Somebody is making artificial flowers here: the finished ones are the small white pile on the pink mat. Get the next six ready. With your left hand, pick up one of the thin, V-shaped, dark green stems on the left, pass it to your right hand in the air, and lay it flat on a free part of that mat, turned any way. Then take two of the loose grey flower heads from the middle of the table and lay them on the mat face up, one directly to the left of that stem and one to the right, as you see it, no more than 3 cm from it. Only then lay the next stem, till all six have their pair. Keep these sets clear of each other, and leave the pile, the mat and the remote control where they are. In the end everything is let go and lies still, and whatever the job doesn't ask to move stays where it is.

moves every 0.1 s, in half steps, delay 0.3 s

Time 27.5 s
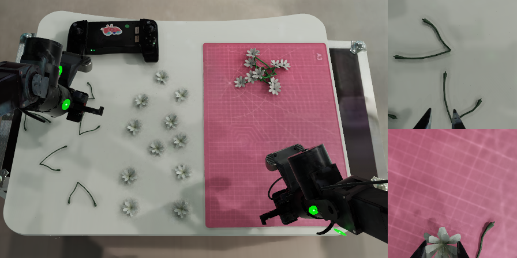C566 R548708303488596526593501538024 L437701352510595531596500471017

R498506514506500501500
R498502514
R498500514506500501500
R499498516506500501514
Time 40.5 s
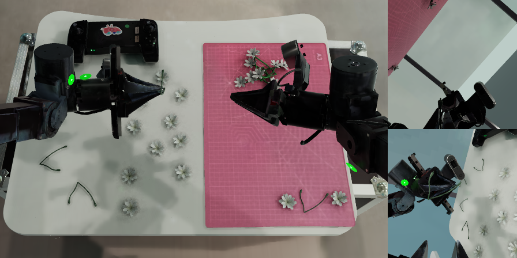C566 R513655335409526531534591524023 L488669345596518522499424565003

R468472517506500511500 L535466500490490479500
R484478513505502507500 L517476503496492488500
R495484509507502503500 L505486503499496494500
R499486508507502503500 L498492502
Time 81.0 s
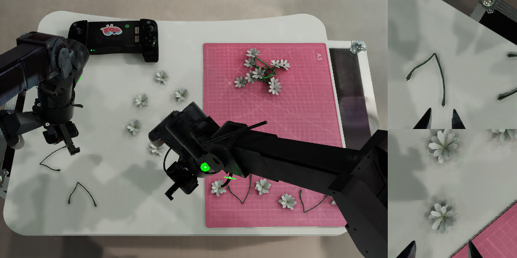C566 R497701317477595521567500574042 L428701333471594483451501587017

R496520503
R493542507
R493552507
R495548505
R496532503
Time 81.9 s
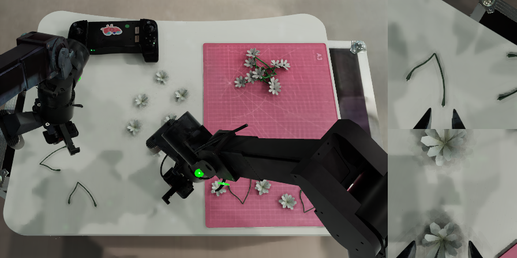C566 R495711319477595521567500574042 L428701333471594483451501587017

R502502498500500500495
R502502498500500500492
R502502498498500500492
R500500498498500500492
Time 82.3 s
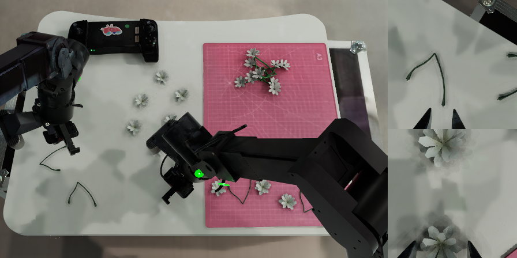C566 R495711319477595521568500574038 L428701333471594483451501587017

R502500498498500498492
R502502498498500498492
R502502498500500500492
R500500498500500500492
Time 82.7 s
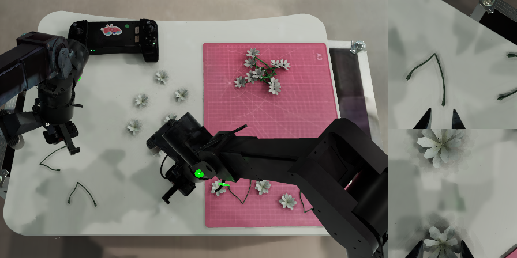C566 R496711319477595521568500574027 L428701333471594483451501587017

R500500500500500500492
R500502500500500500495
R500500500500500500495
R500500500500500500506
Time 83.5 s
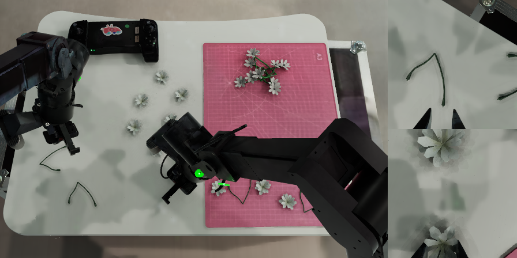C566 R496711319477595521568500574022 L428701333471594483451501587017

R518460501
R562444508500508500500
R598440514502516500500
R629456519500532500500 L498512498
R635470520500542500500 L495522497
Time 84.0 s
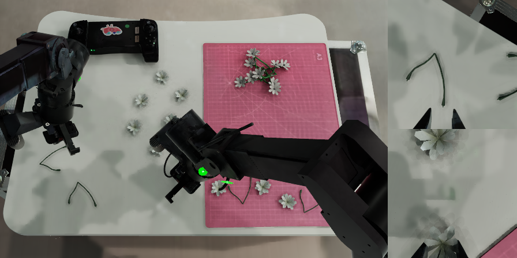C566 R500706319477595521569501573022 L428701333471594483451501587017

R637482520500552500500 L493536495
R635486520502558500500 L493544497
R637492522502560500500 L496542499
R637498522502560502500 L496536503
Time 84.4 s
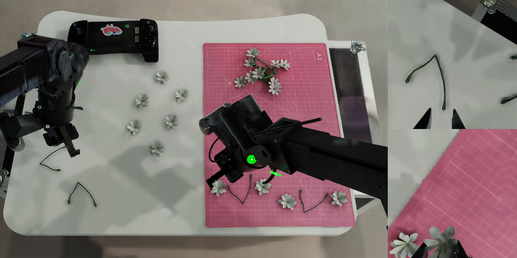C566 R525700322484595525585501553022 L427704332471594482451501587017

R636506524504554501500 L498526502
R634510524504550499500 L498520502
R616516525504538499500 L498514500
R601522522504526499500 L498510500
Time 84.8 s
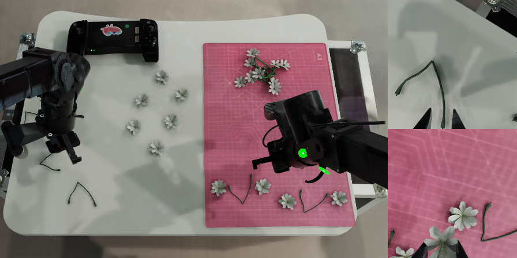C566 R551701325495596529598500517022 L427711332471594482451501587017

R569530515504512499500 L500506500
R547532513 L498506500
R520526513 L498506500502500500495
R510520511 L500506500502500500495
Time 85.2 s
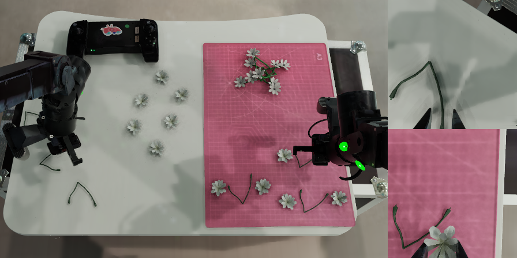C566 R571705328502596529600499496022 L427712332471594483451501587017

R504512510 L498506502502500500493
R501508506 L498506502500500502494
R501502506 L499506504502500502495
R501500506 L499506504502500502495
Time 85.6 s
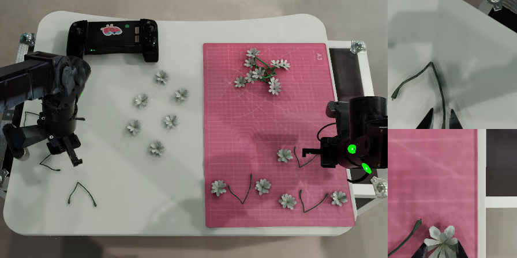C566 R574710329501595530600500497022 L427712331471594482451501587011

R499498506502498500515 L497506507502500502495
R499498504502498500515 L497506507
R501498504502498500509 L497506507
R501498506 L497506507
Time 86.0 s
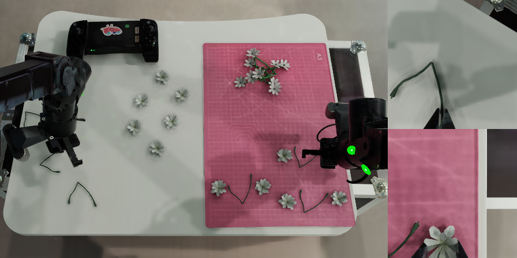C566 R574711329501595530600500497027 L427712331471594482451502587003

R499498504 L497506507504500499506
R501498504 L497506507
L497506507
L497506507
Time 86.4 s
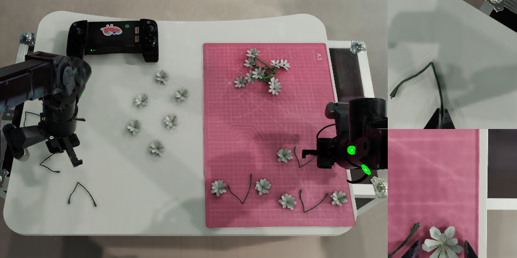C566 R574711329501595531600500498036 L427712331471594482451502587003

L499506506
L499506506
L497506507
L497506507
L499506506
L497506507
R498484500 L499484506
R498470498 L501464506
R484442499501500506500 L526428508512506488500
R471426497500498510500 L548400508522514476500
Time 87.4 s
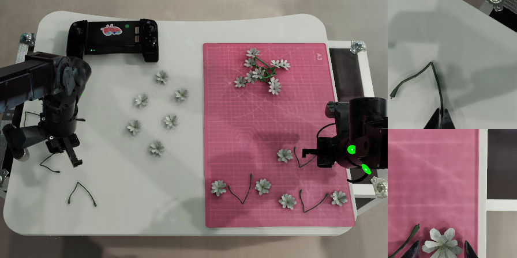C566 R574710329501595531600500498036 L427712331471594482451502587003

R447418499500494524495 L572400508532522460500
R430422495500492535495 L581416509537528451500
R418428495501488544492 L583430513539530445500
R413432498502486550492 L584434516543532444500
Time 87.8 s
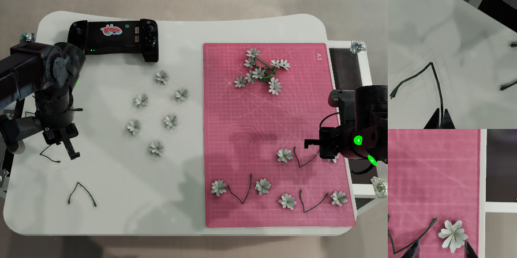C566 R570697331495594534600506500034 L433697333482598496456496590003

R411438503503486554492 L584438518545532444500
R412442505503486556500 L584438520547532443500
R412444505506486558500 L583438521547532443500
R412442507508484558500 L583436521549532443500
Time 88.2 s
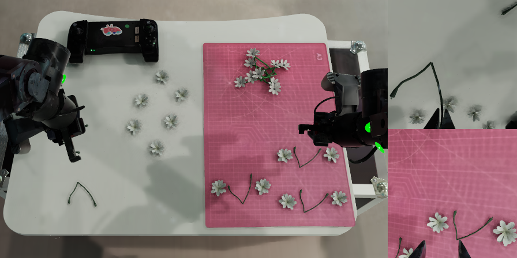C566 R555684332465587535594534508024 L447685334516596521470485594003

R410442509508484558500 L583434521549532441500
R408446509508484558500 L582432519549532441500
R408446509508484558500 L582428519549530443500
R412448508507484556500 L582426517550530445500
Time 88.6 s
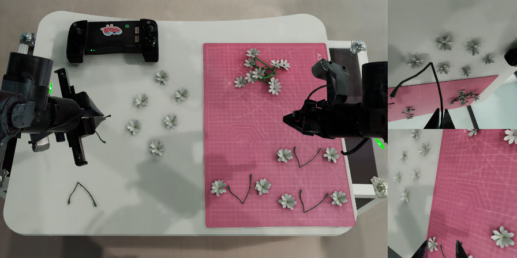C566 R540675334435568534575564517022 L461678336552577538478469593003

R416450508506486550500 L580426515548528447500
R420454509505488544500 L579428509544528448500
R431458509504492536500 L576428508541526453500
R439464508503492530500 L576426506539526455500
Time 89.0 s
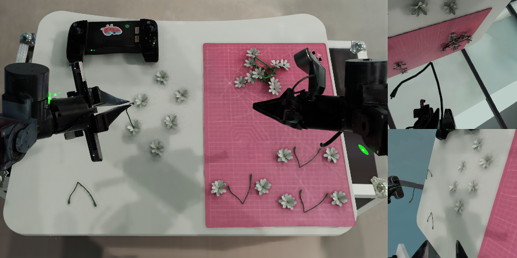C566 R524667336414541530549583526022 L474669339578545544479452585003

R446470507502494524500 L570432505534522462500
R452476506503496520500 L563434502529518467500
R464484504502496514500 L551442500524514474500
R474490504502498510500 L540452497519512481500
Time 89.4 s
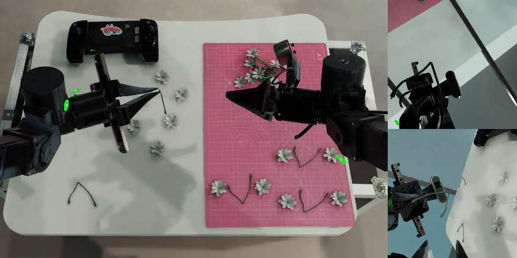C566 R513662338406524526531590529022 L488661341591514539476441577003

R487494504 L522468496512508488500
R494494503 L512478496507504495500
R498494502 L505484495506504497500
R498496502 L503486495506504497500
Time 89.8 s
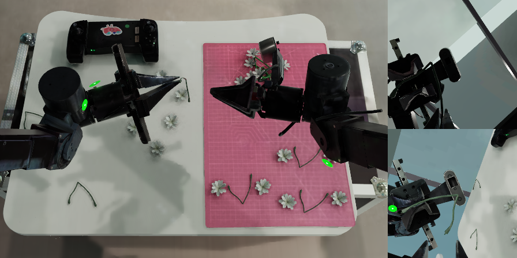C566 R507660339405517525525592530022 L495654342594500535473437573003

L503486495506502497500
L503486495506502497500
L501490496
L502492498
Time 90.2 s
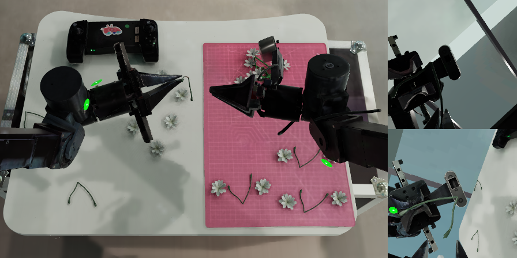C566 R507660339405517525524592530022 L495654342594499534473437572003

L502494498
hold
hold
hold
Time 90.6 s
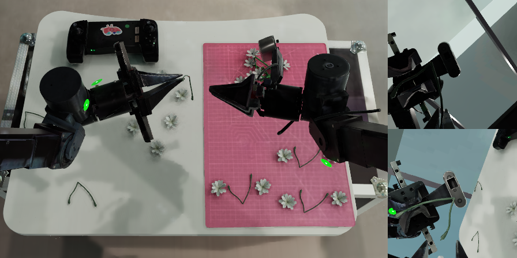C566 R507660339405517525524592531022 L495653342594498534473436572003

R485506505497498496500
R469510511497498494500
R461516510495498495500
R463518510495498495500
R471514509
R479510506
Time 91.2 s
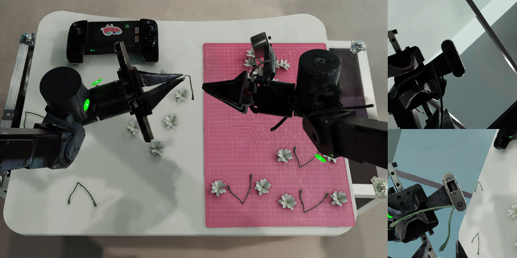C566 R502661341405519524526592530022 L496653342594498534473436572003

R490508502498500498478
R496504503498500500478
R500502502498500500490
hold
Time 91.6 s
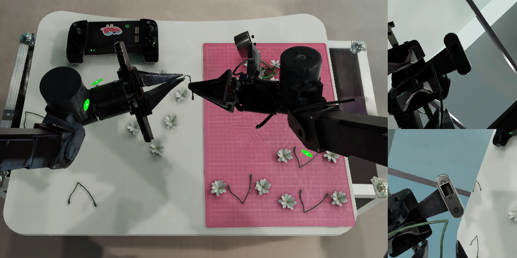C566 R498662342405521523527592529010 L496653342594498534473436572003

hold
hold
hold
hold
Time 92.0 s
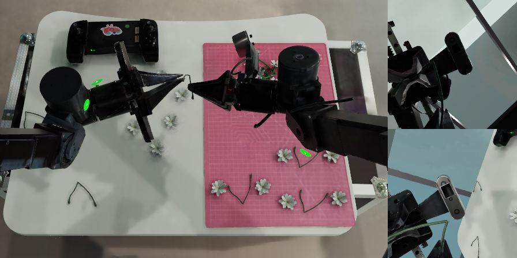C566 R498662342405520523526592529001 L496653342594498534473436572003

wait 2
L498500500500500500515
L498500500500500500515
L500500500500500500510
R500496500
R500496500
hold
R519498495504500497499 L475508498
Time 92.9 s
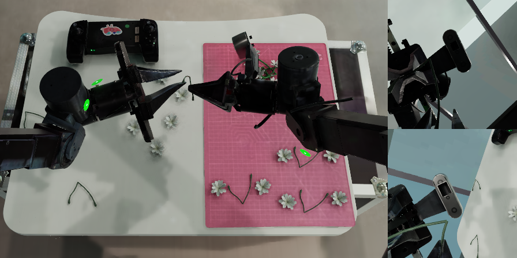C566 R498663342405521522527592528001 L496653342594498534473435571017

R541500491503500495499 L452516494498500502500
R559514488509494480499 L428530496497500519500
R564530485513490467499 L420538497497500533500
R564550483516486453499 L425548500495500543500
R560560484519482446499 L433556499491502546500
R555572487524480437499 L439554498490502548500
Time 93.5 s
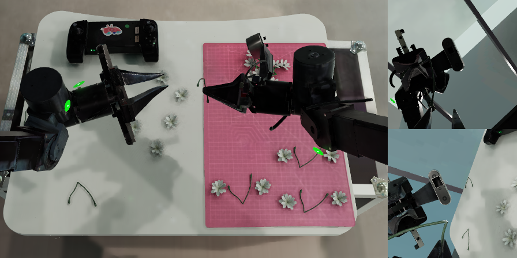C566 R507665341407529522535588533001 L484655342594506535478434572017

R553578487525478431499 L439554496490502550500
R549584488527478429499 L431560497489500559500
R547588490526478427499 L423566501489500567500
R539592493524478427499 L417570500486500575500
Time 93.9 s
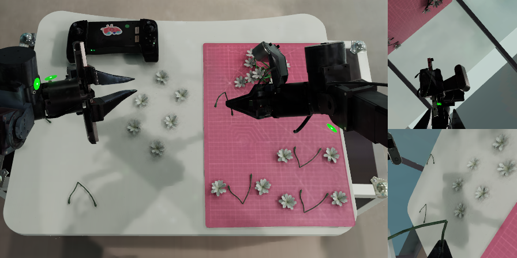C566 R518676339421558518558564550001 L471663343588534534496434575017

R538592498525480429499 L411572499485500580500
R530590499522482438499 L408576497483500582500
R527586502519486446499 L407574499483500582500
R517572505514490463499 L405572502483500582500
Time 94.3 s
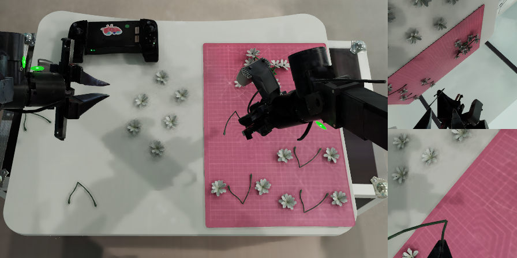C566 R525692337450584520570525567001 L457672345564569533523442578017

R511560506511494478499 L403572502483500582500
R505542505506498489500 L399574503483500580500
R503530504 L397574505484498578500
R500518502 L408568505486498565500
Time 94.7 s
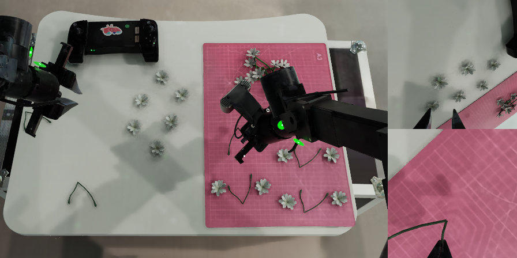C566 R528706337470592525567501574001 L439684347522594527545466583017

R502516500 L418562506489500555500
R502510498 L440548506494500537500
R502506498 L458536503496502525500
R502504498500502498514 L478520500496502515500
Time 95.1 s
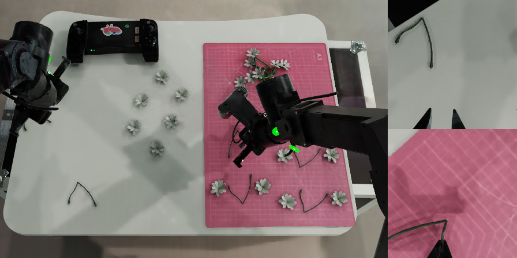C566 R528710338472592526567499574001 L423697349482597519553493585017

R504504497498502498513 L487512494495500509500
R504504497498502498510 L492506491495500505500
R502502498 L493506493495500505500
L493506493495500505500
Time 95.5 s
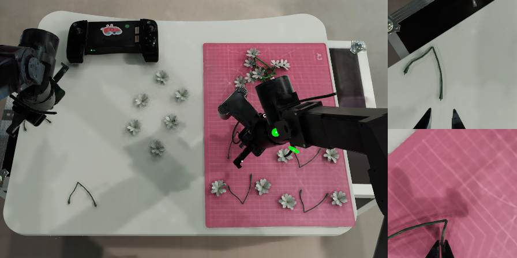C566 R528710338472592527567499574012 L419700350473594519554498584017

L492506491495500505500
L494504491
L497502494
L499502496
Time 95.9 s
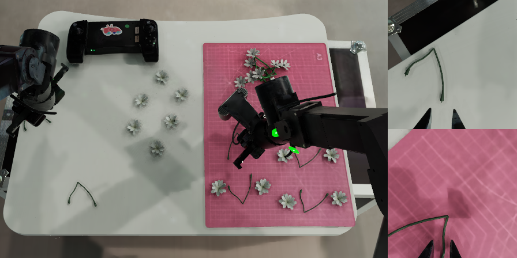C566 R528710338473593526567499574013 L419701350472594518554499584017

hold
hold
hold
R494480499
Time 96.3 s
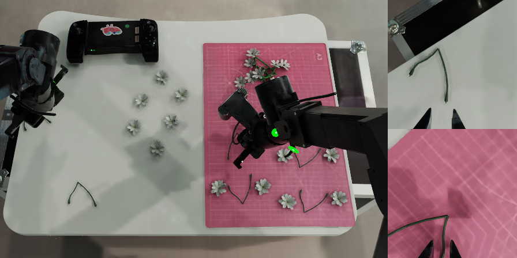C566 R528710338473593526567499574013 L418701349471594517554501584017

R488462500
R448446503503500504529
R412442507503500506529
R381454504503500506517
R375468506503502506500
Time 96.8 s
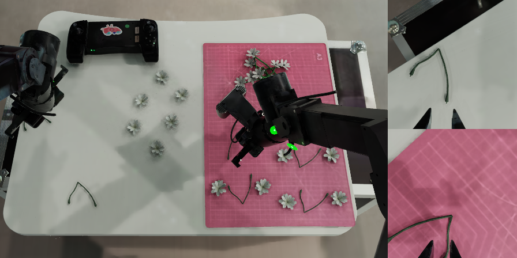C566 R525705338473593526567499574025 L418701349471594517554501584017

R375486506501504506500
R374490509503504506500
R378494510503504506500
R382498509503504506500
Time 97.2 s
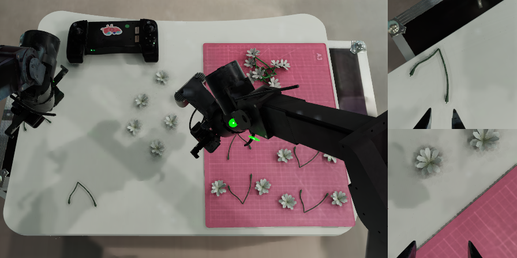C566 R500699339469591528566499575042 L418701349471594517554501584017

R404504510503504504500
R425506510
R451510508
R467512508500502502500
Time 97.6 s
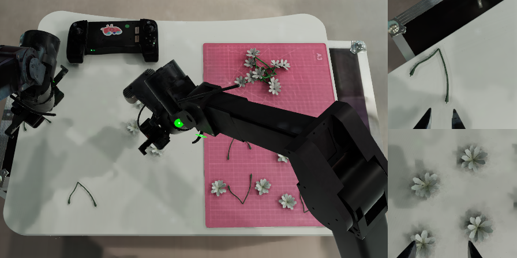C566 R477699341466589530566500575042 L418701349471594517554501584017

R487506506
R495498505
R497494507
R499494504
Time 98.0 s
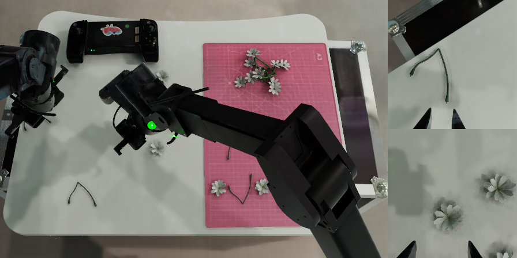C566 R470702342466589530567500574042 L418701349471594517554501584017

R499496504
R499496504
R499496504
R498496502
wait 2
R495518509
R492540513
R492554513
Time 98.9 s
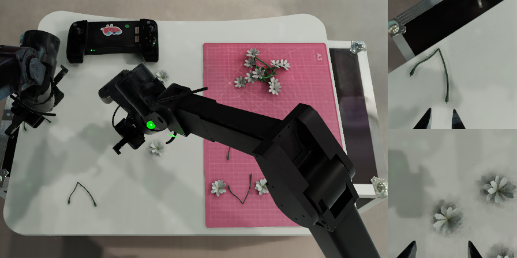C566 R470701342466589531567500574042 L418701349471594517554501584017

R496554511
R493534507
R495520505
R496508503
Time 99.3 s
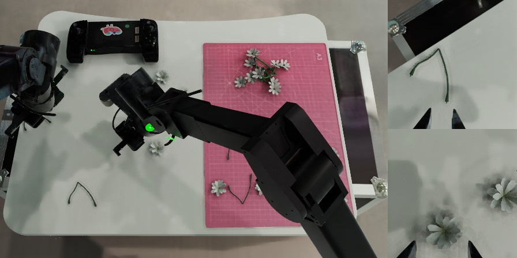C566 R469710344466589530568500574042 L418701349471594517554501584017

R498504500
R500504498500500500495
R500504498500500500495
R502504498500500500492
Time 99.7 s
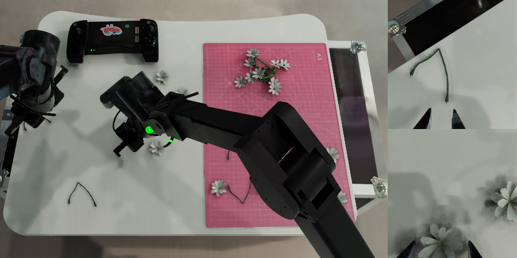C566 R468712345466589531568500574042 L418701349471594517554501584017

R502506498500500498492
R502504498500500498492
R504504499500500498492
R504504499500500498492
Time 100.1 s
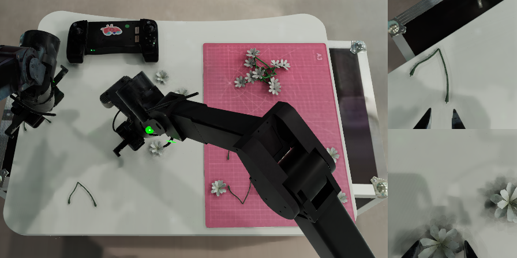C566 R468712345465588532568500574032 L418701349471594517554501584017

R504504499500500498492
R504504499500500498492
R504504499500500498495
R504504499500500498495
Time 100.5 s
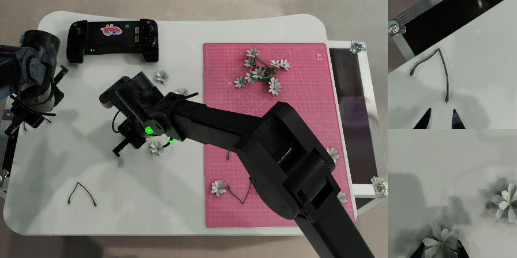C566 R468712345465588532568500574024 L418701349471594517554501584017

R504504497500500498506
R502502500
hold
R504502499
